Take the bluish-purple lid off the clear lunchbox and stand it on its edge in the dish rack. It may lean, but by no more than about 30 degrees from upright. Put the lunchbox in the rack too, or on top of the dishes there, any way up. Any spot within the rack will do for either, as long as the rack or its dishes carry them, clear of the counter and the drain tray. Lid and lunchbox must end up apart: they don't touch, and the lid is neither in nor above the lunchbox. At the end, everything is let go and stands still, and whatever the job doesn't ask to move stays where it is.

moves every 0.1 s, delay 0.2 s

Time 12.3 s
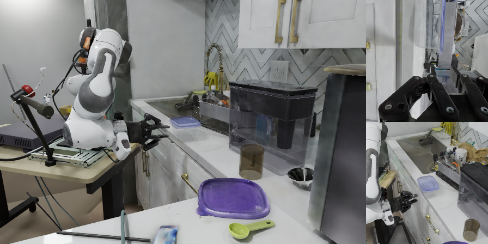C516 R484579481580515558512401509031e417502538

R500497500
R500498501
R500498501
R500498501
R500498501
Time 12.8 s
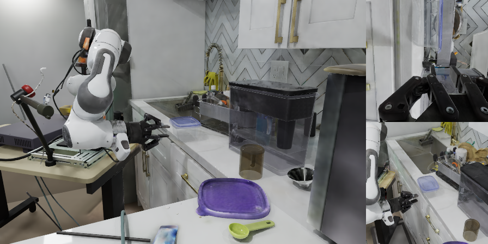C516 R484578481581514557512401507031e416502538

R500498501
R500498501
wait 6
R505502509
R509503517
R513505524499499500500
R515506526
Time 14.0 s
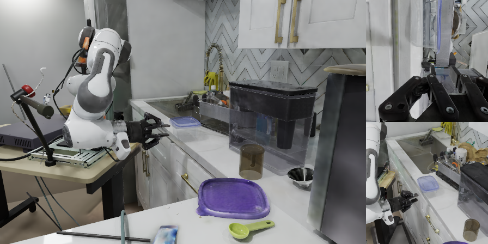C516 R485578482581513557511401507031e416501539

R513506520
R511506516497500501495
R509506512496501500495
R508506509496501500500
R507506506496501500500
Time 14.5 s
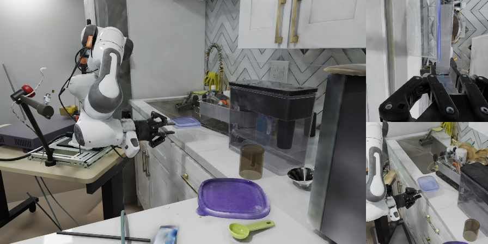C516 R489578490580512559511401505028e418499542

R507506504496501500500
R508506503496501500500
R509506503496501500500
R509506503496501500500
R508505502496501500500
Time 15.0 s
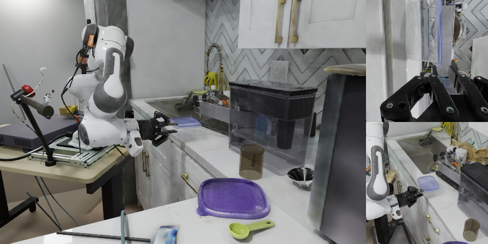C516 R492579493580512559511401505026e418498543

R506505501496502500500
R504504499496502500500
R502504498496502500500
R502504497496501500500
R502504497496501500500
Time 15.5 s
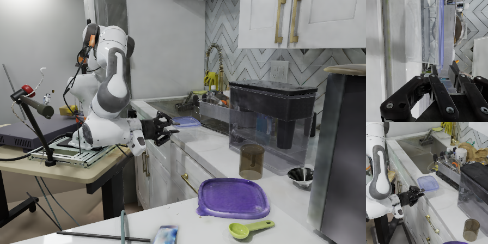C516 R494579494580512559512401505026e419497544

R502505497497501500500
R502504498497501500500
R501503499
hold
hold
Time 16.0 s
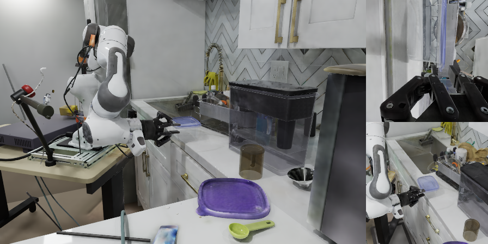C516 R494580494580514558512401507026e419497545

hold
hold
hold
R499500499500500500474
R499500499500500500474
R499500499500500500477
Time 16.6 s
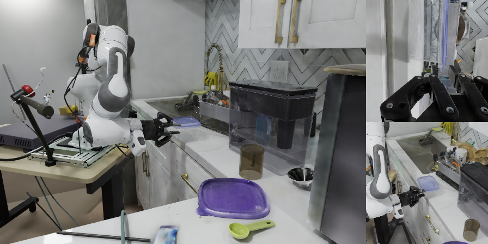C516 R494580494580514558512401508025e419497545

R500500500500500500488
hold
hold
hold
hold
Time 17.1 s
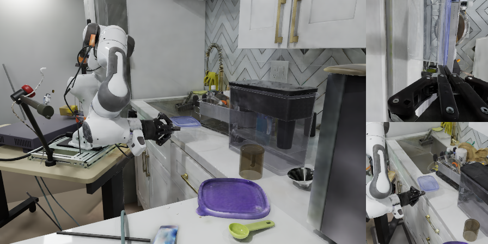C516 R494580494581514557511401508004e418496546

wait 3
R500486501
R500472501
R504451503498501502497
R507434506497502504497
R509422509495502506497
R510417512494503507497
R511419516493503508497
R512423518493504508497
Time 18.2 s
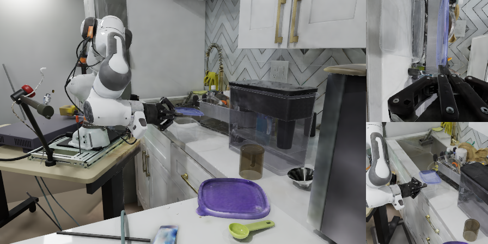C516 R497563494581518555513402513003e414488553

R517433526491505510497
R522441531489506512497
R525454536488506512497
R526463539488506511497
R525470539488506511497
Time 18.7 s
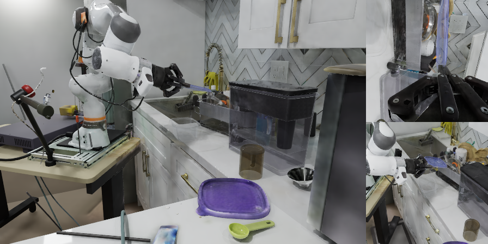C516 R505537499582533548524406524003e400475568

R516481528491505508497
R516481526491505508497
R517481525490505509497
R521478528488506510497
R518480524491504508497
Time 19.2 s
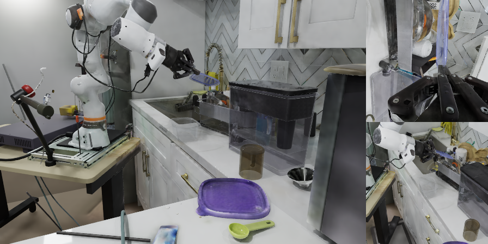C516 R514528511580547537536413534003e389470578

R520478526490505508497
R520478525490505509497
R523477526488506510497
R527475531486507510497
R530474532485507511497
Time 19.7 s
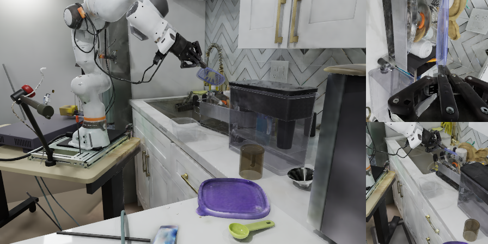C516 R522522521576560526547423543003e385469583

R529475529486507510497
R530477528486508510497
R532480527485508511497
R528484521486508509497
R531485522485508510497
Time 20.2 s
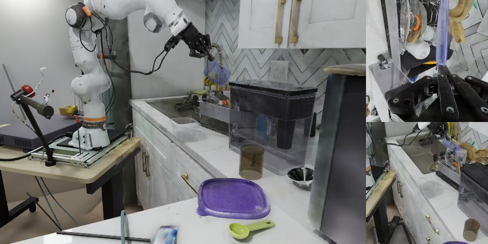C516 R531516534568573509560438551003e384468587

R533487521484509511497
R530489515487508510497
R533490517487508511497
R532492515487509511497
R530492512488509511497
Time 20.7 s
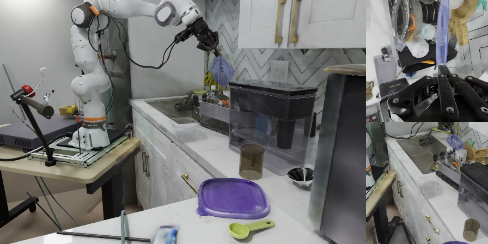C516 R539512547558580490570456557003e388469590

R530497510490508509497
R528502505492507507497
R525504501493506506497
R522505499494505505497
R520503498495505505497
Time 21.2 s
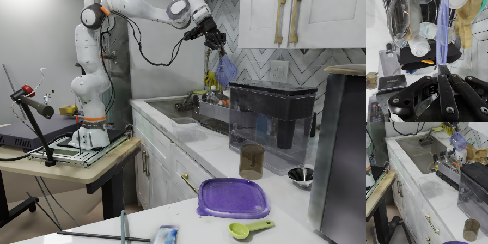C516 R546512554549584475577472557003e397470590

R517502498496505504497
R516500498496505503497
R515500498497504503497
R514501498497504503497
R512500497497504503497
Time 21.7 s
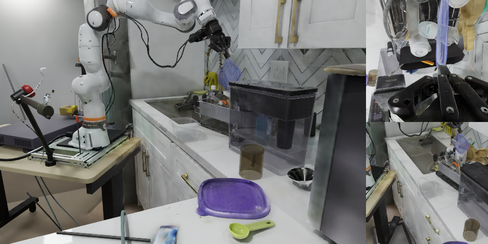C516 R551515556545584470580478556003e403472589

R510499496497504502497
R509497495498504502497
R507496494499503501497
R506496493499503501497
R506496493499503501497
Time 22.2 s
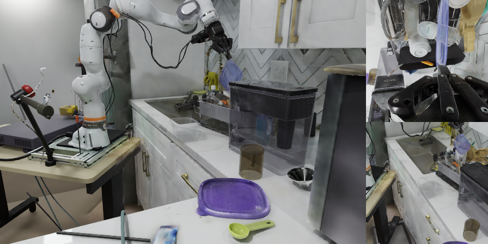C516 R553516557543584467581481556003e405473589

R505497493499503501497
R506497494
R505497496
R503498497
R501498498
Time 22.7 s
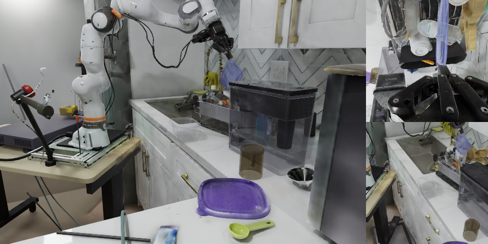C516 R553516556541584466582482555003e407473589

hold
hold
R498500501
R498501501
R498501501
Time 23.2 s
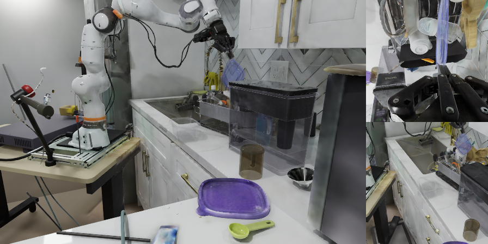C516 R554515555541584465582482554003e409474588

R498501501
R498501500
R498501500
R498501500
R499509500499500503497
R500517500499500506497
R502526501499500506497
R506531502499500505497
R509533503500500503497
R509535504
R509532505
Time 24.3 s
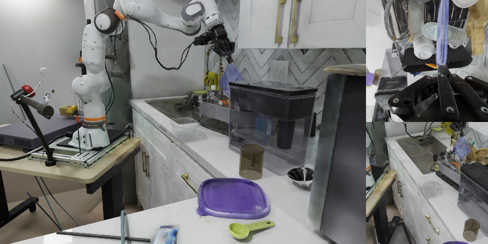C516 R554522555536586464583487554003e411475588

R509528505
R507519504
R506515504
R506513504
R506513503
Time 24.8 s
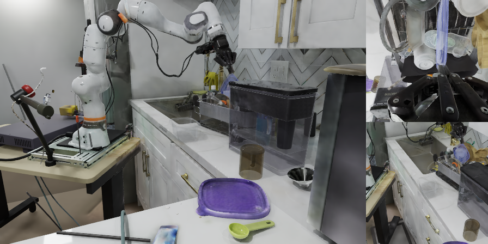C516 R555532556534587465584489553003e413476587

R505511503
R506510502
R506510502
R506510502
R506511502
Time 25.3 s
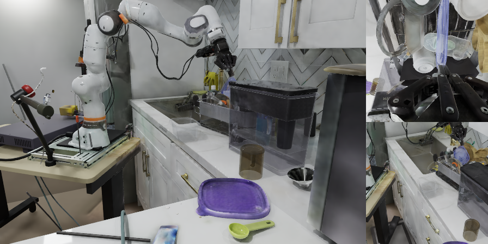C516 R556536557534587465584489553003e414476587

R505510502
R505507502
R505504502
R504502501
R504502501
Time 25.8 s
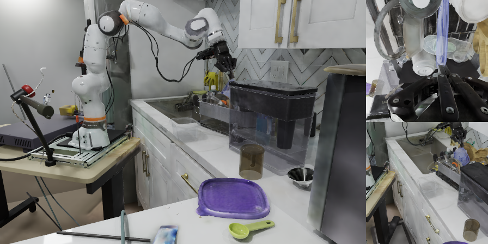C516 R556539557534587465584489553003e414476587

R504502501
R504502501
R503501500
hold
hold
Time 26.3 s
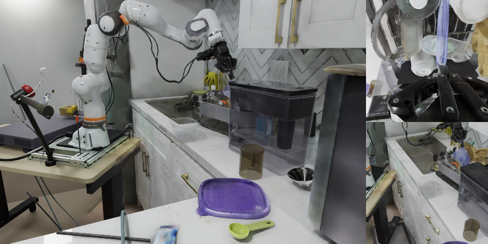C516 R557539557535587465583488554003e415476587

hold
hold
hold
hold
R500500500500500500534
R500500500500500500534
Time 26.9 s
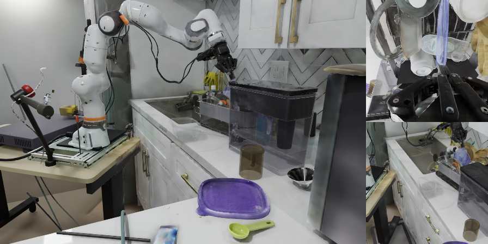C516 R557539557535587465583488554003e415477587

R500500500500500500531
R500500500500500500522
R500500500500500500512
hold
hold
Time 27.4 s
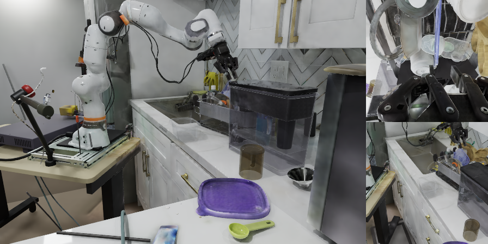C516 R557539557535587465583488554036e415476587

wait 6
R496488504
R492475508
R484469507
R474466505500501501500
R463478496501503503500
R454491488503504503500
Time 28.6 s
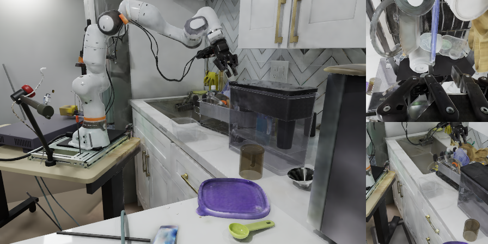C516 R557535558537586464583487554037e413476588

R451503484504504504500
R447511480504504504500
R446514479504504503500
R446514479504503502500
R458510487504501501500
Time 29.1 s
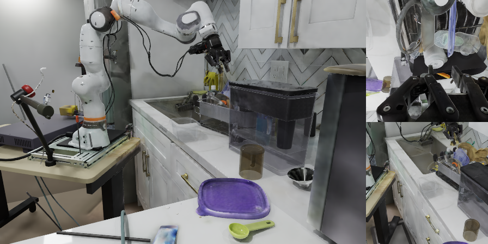C516 R545532552533587463587488549037e404472589

R458510487504501501500
R457510487504501501500
R453512483504502501500
R461508487503501501500
R460509487503501501500
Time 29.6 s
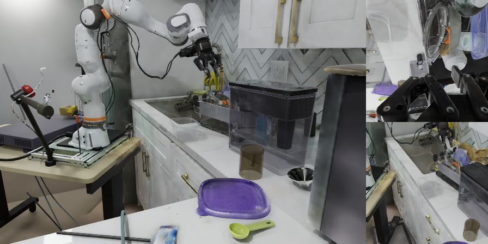C516 R532536544529588463589488543037e395470590

R459510487503501501500
R455513484504501501500
R464510488504500500500
R464512488503500500500
R463515488503500500500
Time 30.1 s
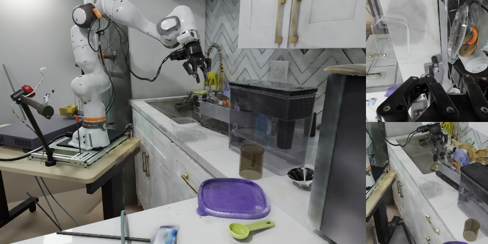C516 R519541537526589464592489538037e387469591

R459520486503501500500
R458525484503501500500
R458527484503501500500
R459529485503500500500
R469520491
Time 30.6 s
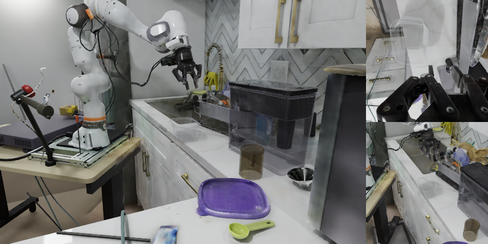C516 R507548530524590465593488534037e381468591

R470520491502499500500
R470522490502500500500
R468525488
R473520490502500500500
R475518491
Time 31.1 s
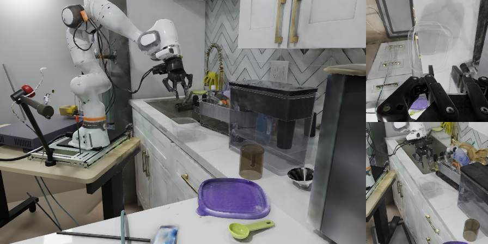C516 R497558524523591466594488531037e377468592

R478513492
R480511493500499500500
R481509493
R483507494
R486505495
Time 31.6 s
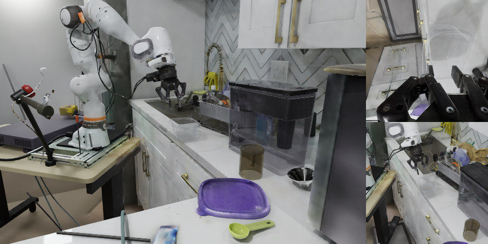C516 R490566521522592468595488529037e376468591

R487503495500499500500
R488503495
R488502495
R488502495
R490501496
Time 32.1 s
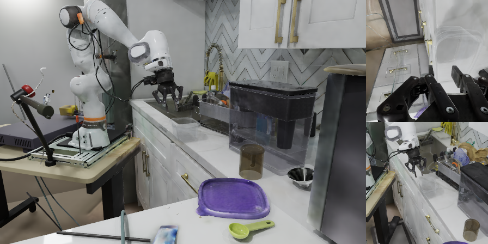C516 R487570519521592468595488528037e375468591

R492499497
R493497498
R494496498
R494495498
R495496498
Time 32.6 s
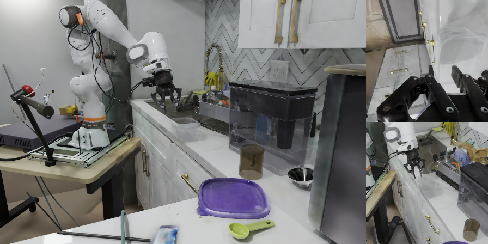C516 R485571519521592468595487527037e375468591

R496497500
R498498501
hold
hold
hold
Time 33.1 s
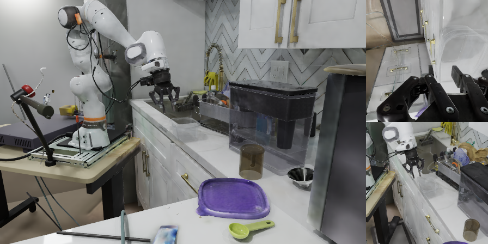C516 R483570518522592468595488529037e373468592

R502501501
R502501501
R502501500
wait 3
R504513495
R507522491500501501500
R508525490
R509527489
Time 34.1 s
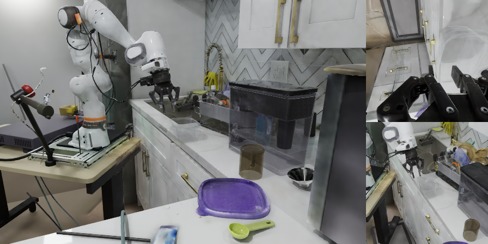C516 R484571518522592468595488530037e374468592

R509524489
R509520489499502500500
R508514490
R508511491
R508508492
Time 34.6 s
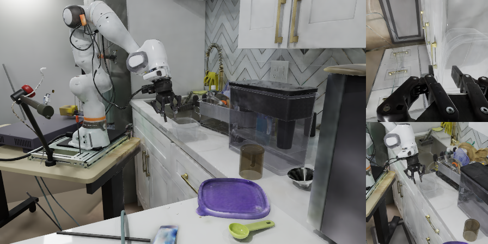C516 R485580516521593469595488529037e381468589

R508508492
R508508492
R507508491
R507508492
R507505493
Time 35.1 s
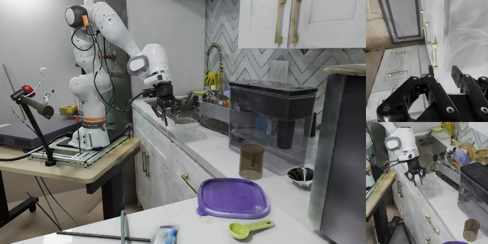C516 R486583514521593469595488529037e384468587

R506502494
R506500494
R505499495
R505499495
R505499495
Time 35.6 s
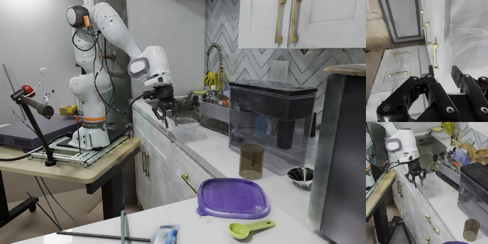C516 R487585514521593469595488529037e386469586

R504499496
R503500497
R501500498
R500500499
hold
